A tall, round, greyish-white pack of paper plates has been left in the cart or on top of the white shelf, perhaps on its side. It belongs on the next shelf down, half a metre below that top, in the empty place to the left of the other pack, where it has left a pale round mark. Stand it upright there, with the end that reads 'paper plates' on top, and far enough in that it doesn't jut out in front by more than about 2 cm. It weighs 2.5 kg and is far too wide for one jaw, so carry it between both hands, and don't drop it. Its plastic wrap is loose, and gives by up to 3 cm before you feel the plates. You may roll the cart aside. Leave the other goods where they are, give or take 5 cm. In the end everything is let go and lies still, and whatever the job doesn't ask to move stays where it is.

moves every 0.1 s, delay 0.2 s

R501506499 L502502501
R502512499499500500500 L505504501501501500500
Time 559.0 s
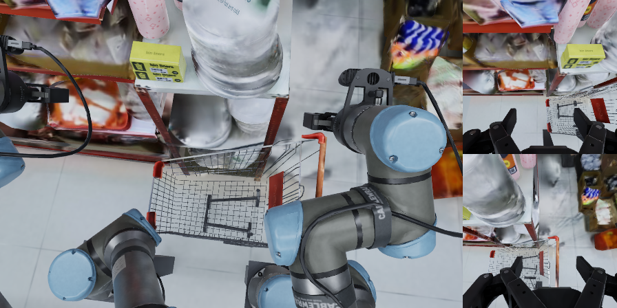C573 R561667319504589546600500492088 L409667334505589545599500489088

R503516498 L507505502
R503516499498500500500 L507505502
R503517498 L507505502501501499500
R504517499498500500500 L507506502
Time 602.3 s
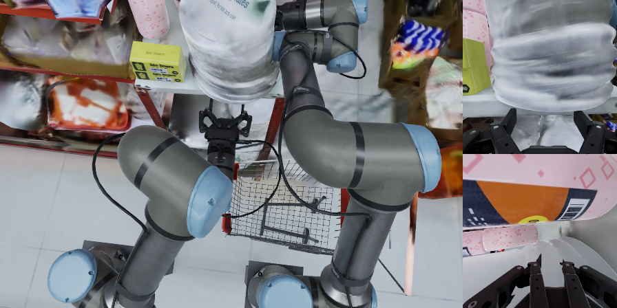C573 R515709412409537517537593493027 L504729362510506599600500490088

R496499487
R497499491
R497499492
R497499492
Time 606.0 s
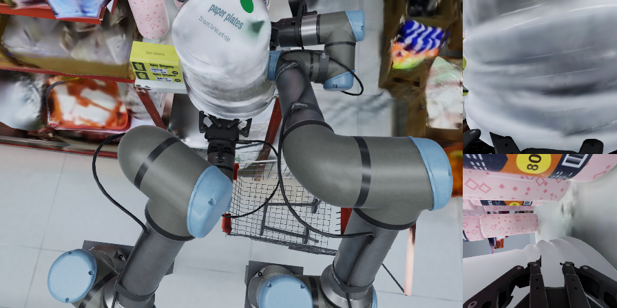C573 R511708399409538517537593493030 L504729363510506599600500490088

R506486504502500498508 L499499501
R506486504502500497508 L499499501500501500500
R507485505503499497507 L499499501
R507487504502499498500 L499498501
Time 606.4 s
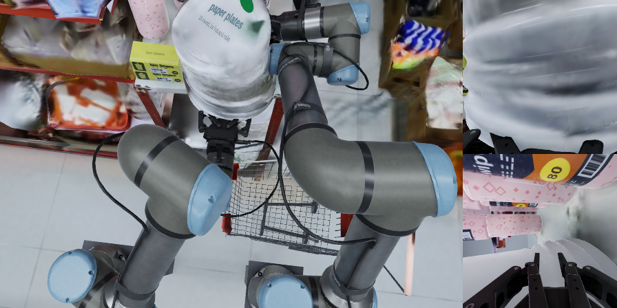C573 R513703400410540517540592495037 L504729363511505599599500489088

R506487503502500498506 L499498501
R505485503502500498506 L499498501500501500500
R505483504503500497506 L499498501
R505484504503499497500 L499498501500502500500
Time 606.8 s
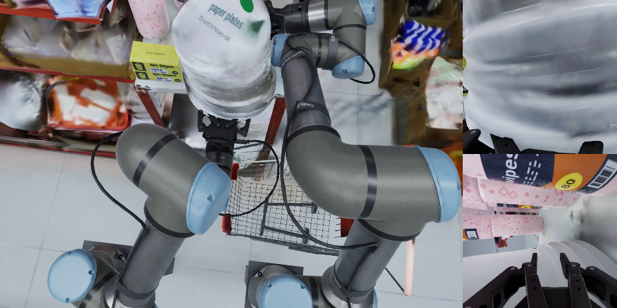C573 R514698401411542517542591498044 L503729363511506599599500489088

R504484503502499497511
R502484502502499497511
R501483501502500497510
R500483501503500497500
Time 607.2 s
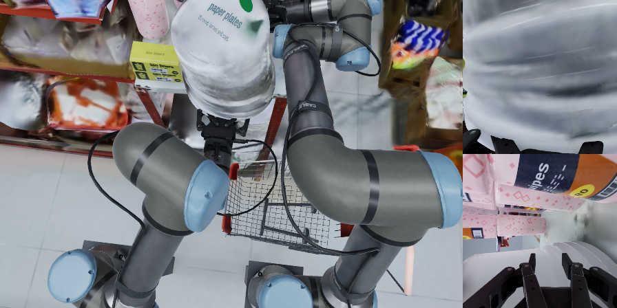C573 R516692402412544518545589501052 L503729363513506599599500487088

R500484501502500498500
R499484502502499498510
R498484501502499498510
R497483501503499497509
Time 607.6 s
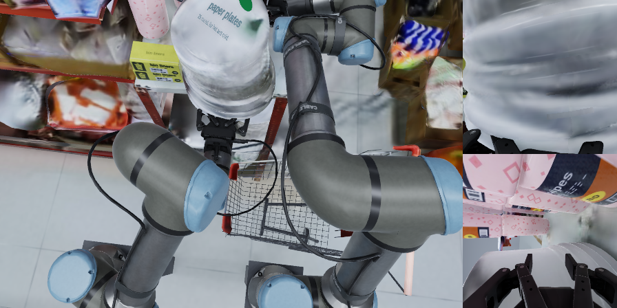C573 R515687402414547519548588503058 L503729363513506599599500487088

R497484500503500497500
R497484501502500497500
R495485501502499498507
R493485501502499498507
